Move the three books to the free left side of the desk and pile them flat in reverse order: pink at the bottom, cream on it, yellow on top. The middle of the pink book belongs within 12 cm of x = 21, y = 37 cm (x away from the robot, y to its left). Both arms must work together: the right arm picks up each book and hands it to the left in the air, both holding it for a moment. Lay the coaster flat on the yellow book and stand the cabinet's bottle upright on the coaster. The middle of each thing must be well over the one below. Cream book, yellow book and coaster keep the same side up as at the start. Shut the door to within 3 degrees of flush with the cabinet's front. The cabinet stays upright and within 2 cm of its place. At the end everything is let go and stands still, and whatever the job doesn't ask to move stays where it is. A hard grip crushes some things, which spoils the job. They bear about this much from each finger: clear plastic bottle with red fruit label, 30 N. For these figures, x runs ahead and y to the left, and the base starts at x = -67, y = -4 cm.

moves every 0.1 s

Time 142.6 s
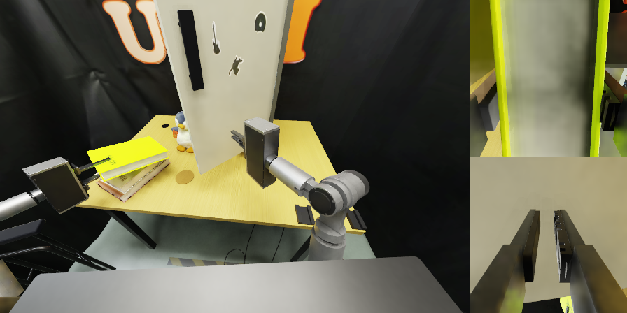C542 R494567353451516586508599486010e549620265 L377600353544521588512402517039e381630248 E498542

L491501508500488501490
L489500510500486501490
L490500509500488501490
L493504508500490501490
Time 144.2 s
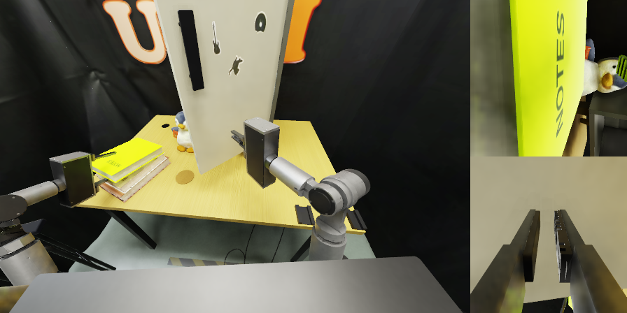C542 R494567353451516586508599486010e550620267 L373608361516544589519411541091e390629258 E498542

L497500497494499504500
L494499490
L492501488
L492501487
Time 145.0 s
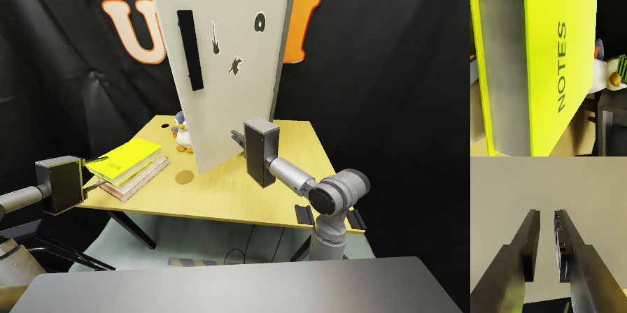C542 R494567353451516586508599486010e550620267 L369608352515547587521412543092e386629257 E498542

L492501487
L492501487
L493501488
L493501489
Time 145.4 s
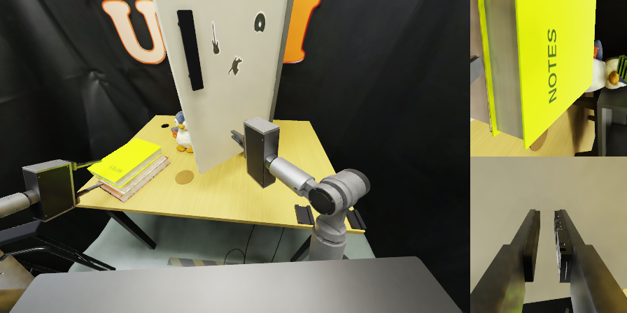C542 R494567353451516586508599486010e550620267 L366607347515546588521412542092e384629254 E498542

L496501493
L498497497e500497507
L498493498e498495511
L498491498
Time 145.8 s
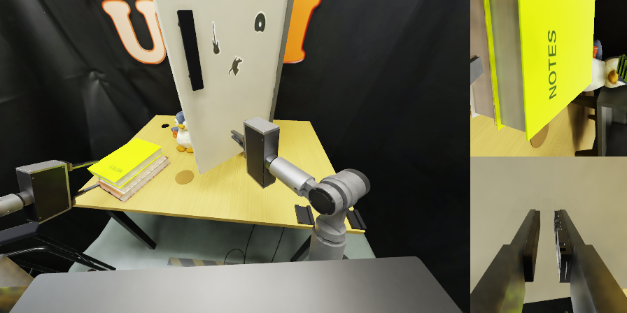C542 R494567353451516586508599486010e550620267 L366605346515546587521412543092e384628256 E498542

L498492498
L498493499
L498494499
L498495498
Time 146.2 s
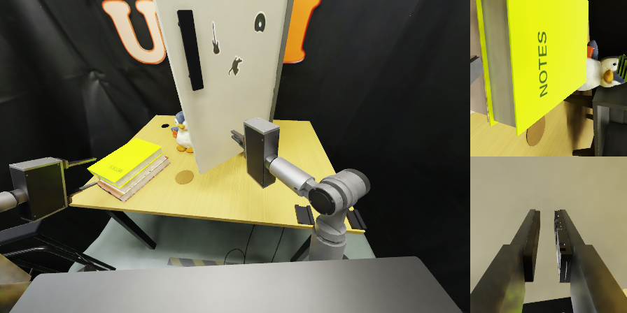C542 R494567353451516586508599486010e550620267 L365602345515546588521412543092e381627258 E498542

L498495498
L498496499e500496509
L499497499e501496510
L499496499
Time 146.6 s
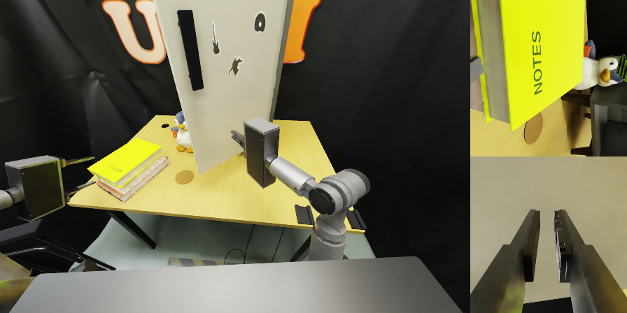C542 R494567353451516586508599486010e550620267 L365600345515546588521412543092e381626260 E498542

L498496499
L498497499
L498497499
L498497499
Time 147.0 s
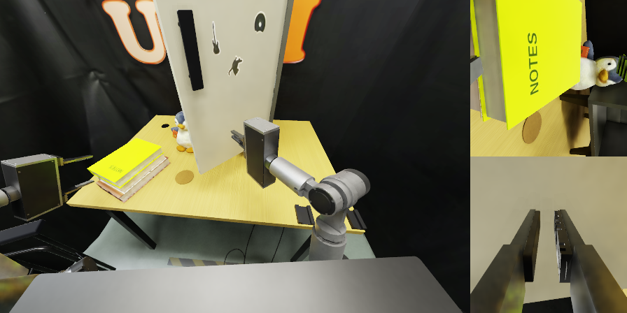C542 R494567353451516586508599486010e550620267 L365598345515546588521412543092e380625262 E498542

L499496499
L499496498e500496509
L498497499e501496509
L498497499
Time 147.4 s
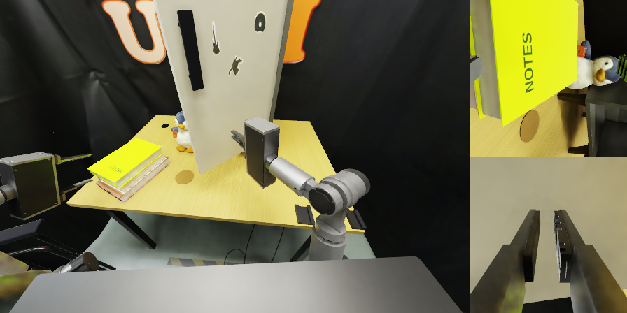C542 R494567353451516586508599486010e550620267 L365597344515546588521412543092e379624264 E498542

L499499499
hold
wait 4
L505499499494500501500
L511498499489499501500
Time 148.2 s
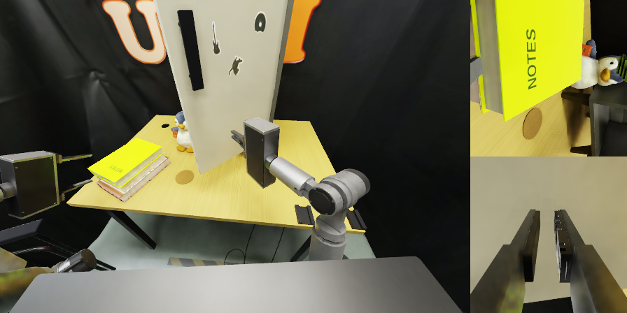C542 R494567353451516586508599486010e550620267 L367597344514552584521415548092e377621267 E498542

L512496500489499502500
L512499502491500502500
L512499504493500502500
L513499504493499501500
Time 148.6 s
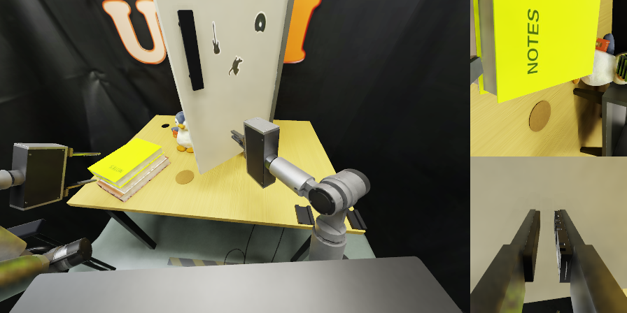C542 R494567353451516586508599486010e550620267 L372596345512563577522423559092e373615275 E498542

L512499504494499501500e505487520
L511499505495500501500e507489519
L512500506495500501500
L512501506496500501500
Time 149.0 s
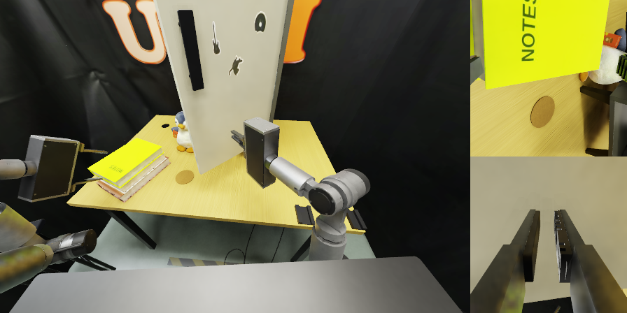C542 R494567353451516586508599486010e550620267 L377596347511569572523428566092e374611281 E498542

L512501506497500500500
L512501506497500500500
L512501507496500501500
L512501507496499501500
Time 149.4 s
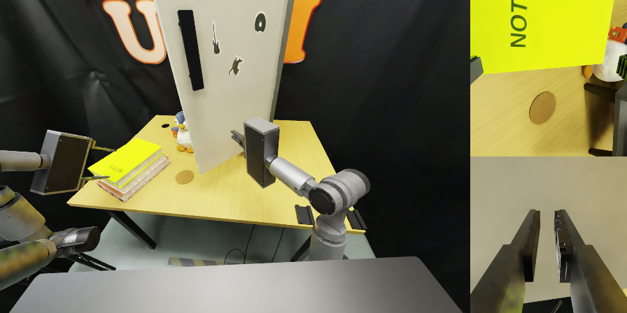C542 R494567353451516586508599486010e550620267 L382597350510573568523432569092e376608285 E498542

L512501506497499501500e512495511
L509501505498500500500e511496509
L510500506497500500500
L511501506497500501500
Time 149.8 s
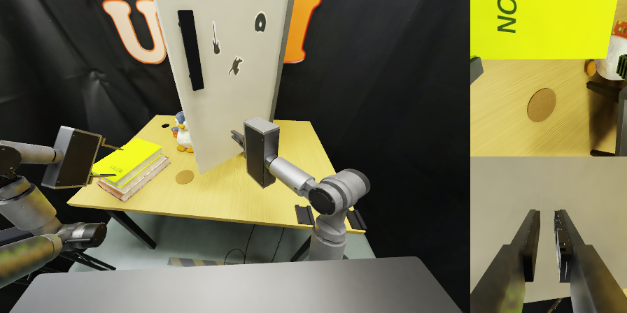C542 R494567353451516586508599486010e550620267 L387598352509576565523435573092e380606289 E498542

L512501506497500501500
L512501506497500500500
L512501506497500500500
L512501507496500500500
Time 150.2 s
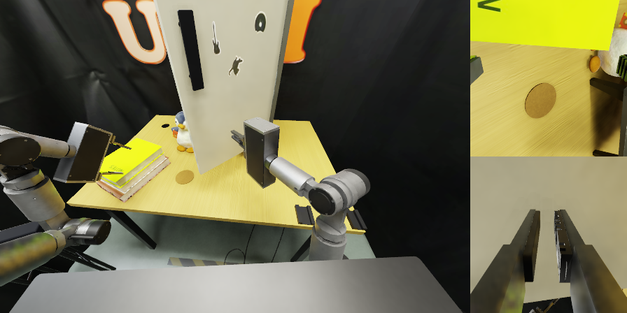C542 R494567353451516586508599486010e550620267 L392599355509579561523439576092e383604292 E498542

L512501507497500501500
L510500505498499501500
L510501505497499500500
L511501506496500500500
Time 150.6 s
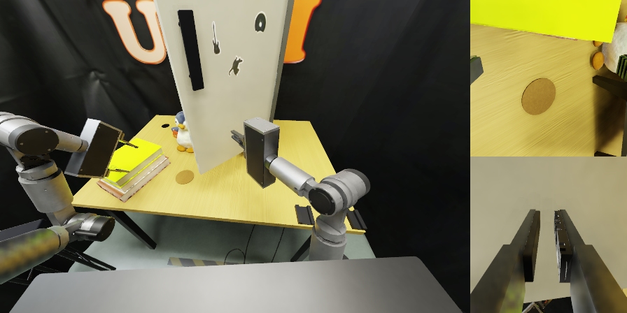C542 R494567353451516586508599486010e550620267 L397599358508582557523443579092e386602295 E498542

L512501507496500501500
L512501507497500501500
L512501506497500500500
L512501506497500500500
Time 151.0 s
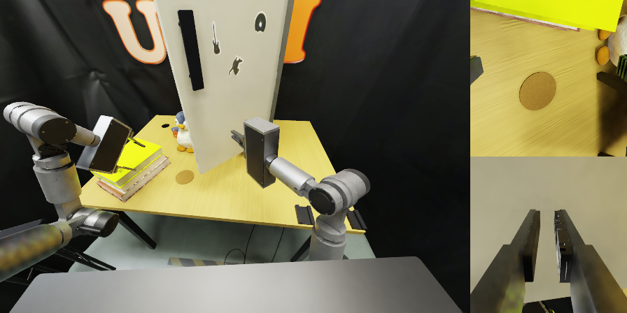C542 R494567353451516586508599486010e550620267 L402600360507585552523447582092e389599298 E498542

L512500507497500501500
L510500506497500501500
L511501506497500500500
L512501506497499500500
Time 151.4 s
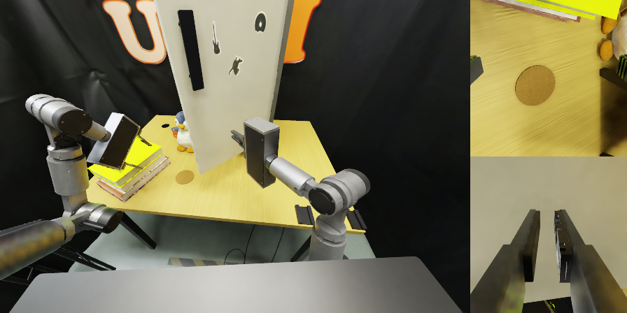C542 R494567353451516586508599486010e550620267 L407601363507587548523452584092e392596300 E498542

L512501506497499501500
L512501506497500501500
L512501507497500500500
L512501507496500500500
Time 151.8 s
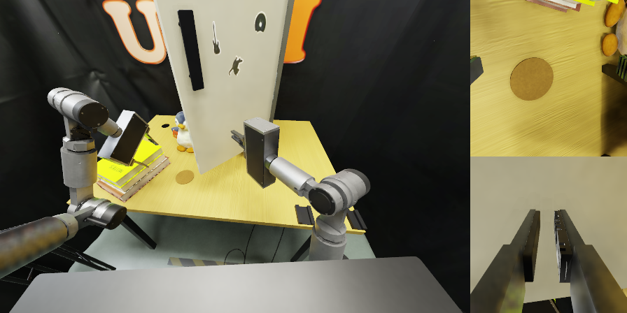C542 R494567353451516586508599486010e550620267 L412602366506590544523456587092e396593303 E498542

L512501506496500501500
L510501505
L509503505497500500500
L510506505496500500500
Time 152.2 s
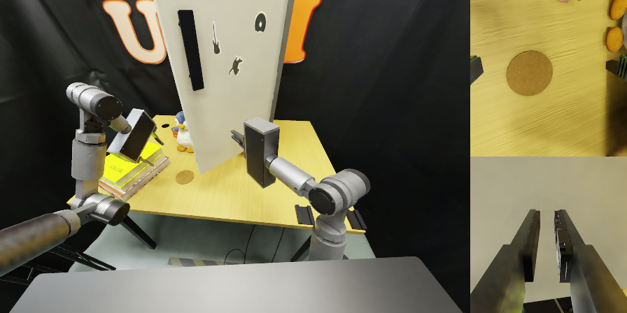C542 R494567353451516586508599486010e550620267 L416603368505592539523461589092e399590305 E498542

L510506505496500501500
L510506505496499501500
L511506506496499500500
L511507506495500500500
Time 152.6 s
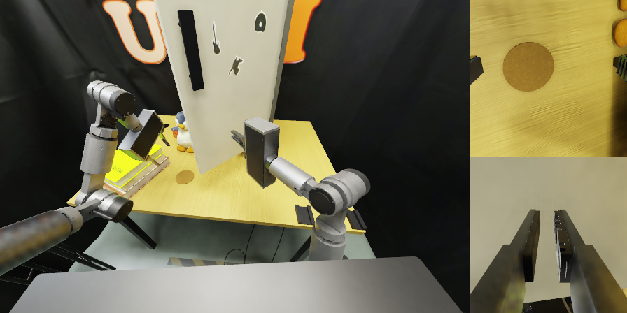C542 R494567353451516586508599486010e550620267 L421606371504594533522467592092e402588306 E498542

L506503503
L504505502498500501500
L504511502497500501500
L505512502496500501500
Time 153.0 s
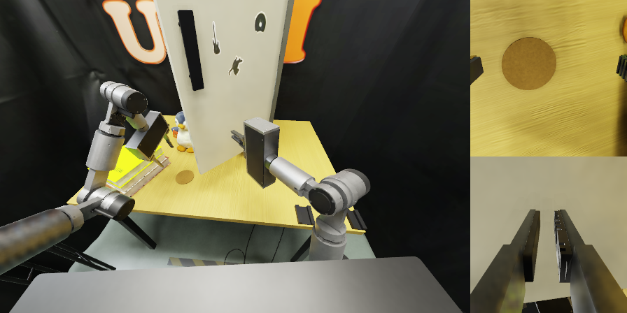C542 R494567353451516586508599486010e550620267 L423610372503596528523472593092e404586307 E498542

L505512502495499501500
L505512502495499500500
L505512503496500500500
L503507502
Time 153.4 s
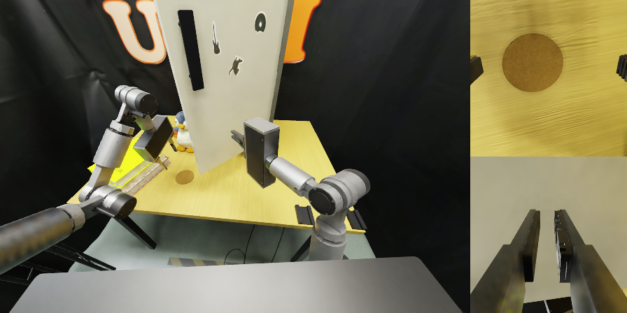C542 R494567353451516586508599486010e550620267 L425615373503597522521478595092e405585307 E498542

L501507500498500501500
L500511500496500501500
L500513500496500500500
L500513500497500500500
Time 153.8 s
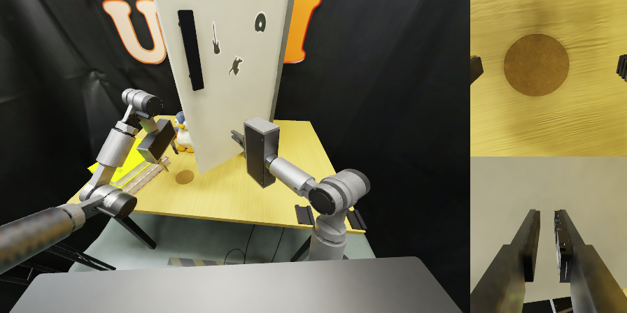C542 R494567353451516586508599486010e550620267 L425619373502598518522482596092e406585307 E498542

L500514500496500501500
L500514500496499501500
L501513500496499500500
L501511500497500500500
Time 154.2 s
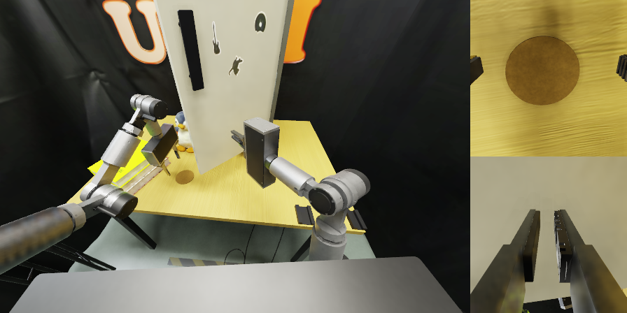C542 R494567353451516586508599486010e550620267 L425626373501599512521488597092e406584307 E498542

L500509500498500501500
L500509499498500501500
L500509500497500500500
L500508500
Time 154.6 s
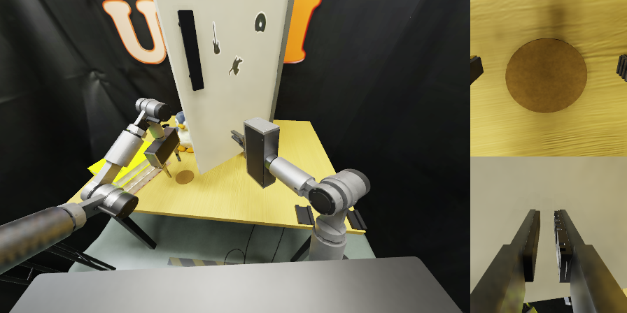C542 R494567353451516586508599486010e550620267 L425630373500600508521492597092e407584308 E498542

L499507500498500500500
L500507500
L500506500498500501500e506499500
L500505500e506499500
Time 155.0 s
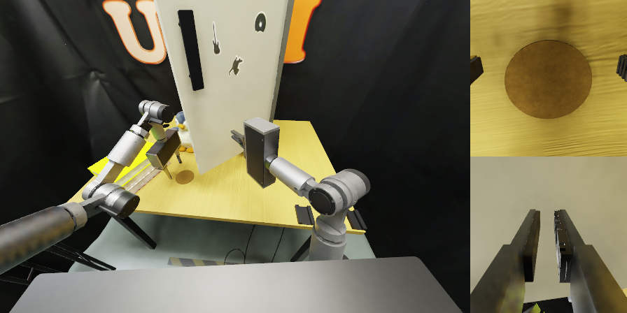C542 R494567353451516586508599486010e550620267 L425633372500600505521495598092e408583308 E498542

L500504500
L500504500499500500500
L500504499
L500504500499500500500
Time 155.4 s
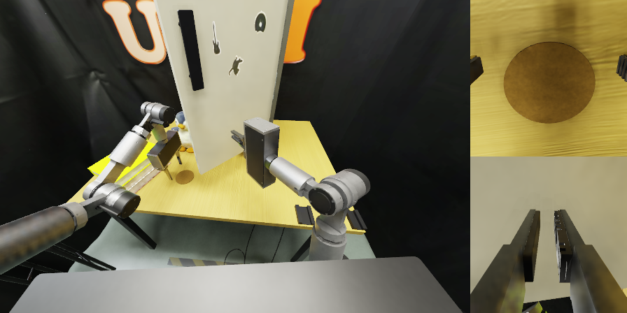C542 R494567353451516586508599486010e550620267 L425634373500600504521496598092e409583308 E498542

L500504500
L500503500499500500500
L500504500498500500500
L500504500
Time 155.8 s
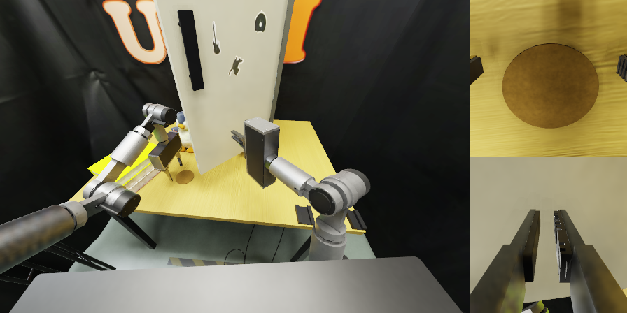C542 R494567353451516586508599486010e550620267 L425636372500600502521498598092e409583308 E498542

L500503500
L500504500499500500500
L500504500
L499502500
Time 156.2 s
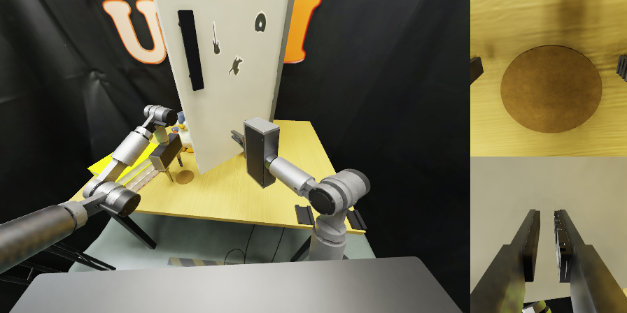C542 R494567353451516586508599486010e550620267 L425638372500600501521499598092e409582308 E498542

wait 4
L501501500
L502503500
L502503500
L502504500
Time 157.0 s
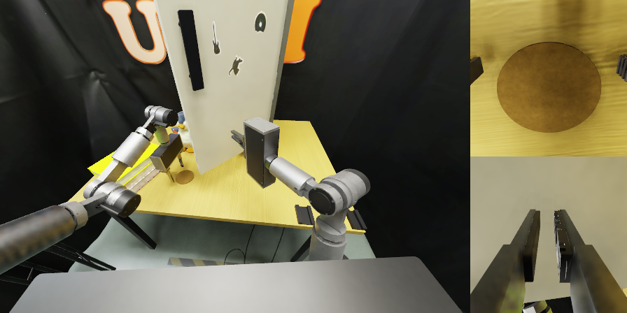C542 R494567353451516586508599486010e550620267 L426639373500600501521499598092e409583308 E498542

L501503501
L501502501
L501503500
L501504500
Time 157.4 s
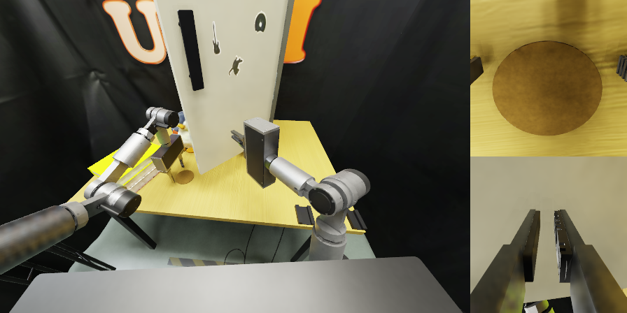C542 R494567353451516586508599486010e550620267 L426640373500600501521499598092e410583308 E498542

L501503500
L501503500
L500504500
L500504500
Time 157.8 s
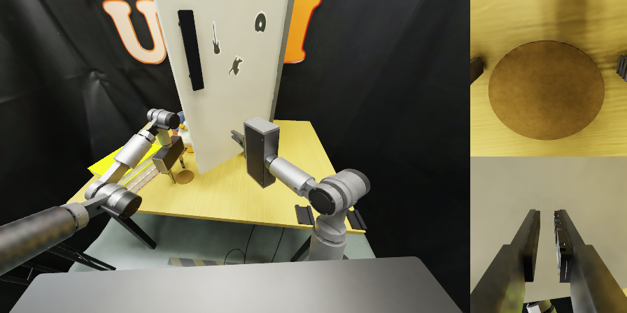C542 R494567353451516586508599486010e550620267 L427642373501600501521499598092e410583308 E498542

L500502500
L500502500
L500504500
L500504500
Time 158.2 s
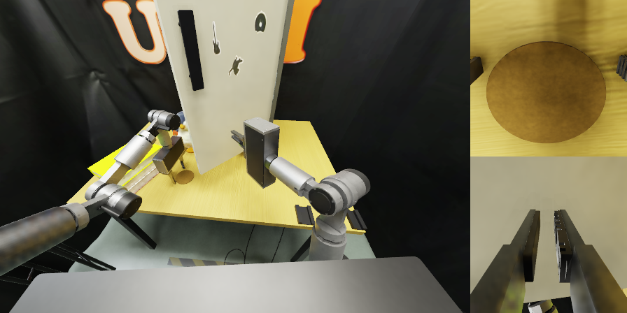C542 R494567353451516586508599486010e550620267 L427642373500600501521498598092e410584307 E498542

L500500500
L500500500
L500500500
L500499499
L500499499
L500498500
hold
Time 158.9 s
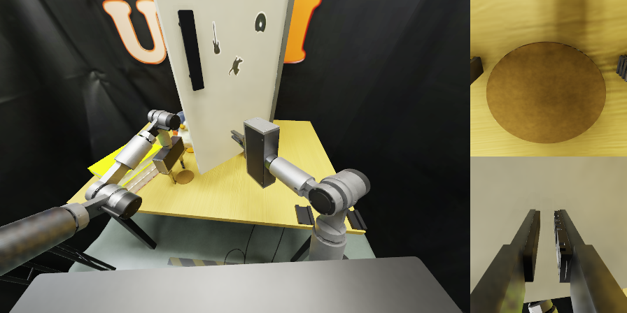C542 R494567353451516586508599486010e550620267 L427642373500600502521498598092e410584307 E498542

hold
hold
L503500498
L507500497
L508500498
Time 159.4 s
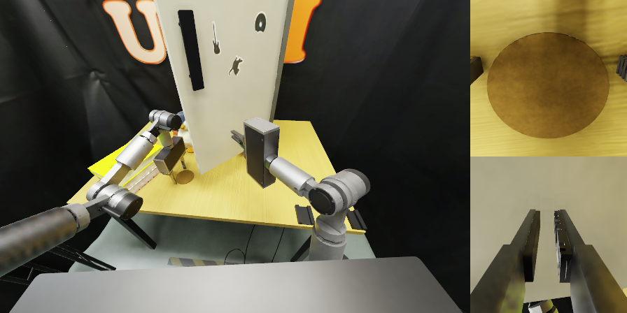C542 R494567353451516586508599486010e550620267 L428642372500600501521499598092e411584307 E498542

L508500498
L507500497
L507500497
L508500498
